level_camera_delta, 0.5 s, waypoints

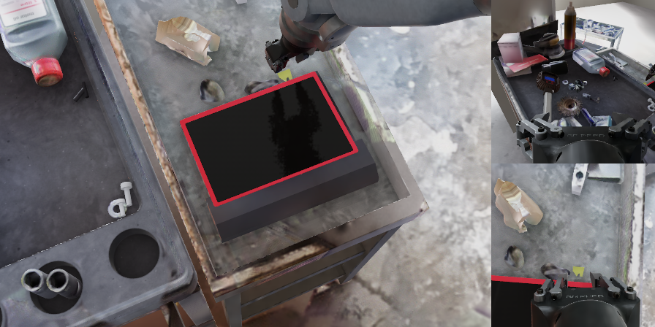R 68 1002 511, -8 98 17, 89 -1 46, 36. L -462 691 130, 19 59 78, 98 -5 -20, 102. Camera 865, 0 95 32, 100 0 0

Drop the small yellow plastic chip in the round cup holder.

R502504497499504500499
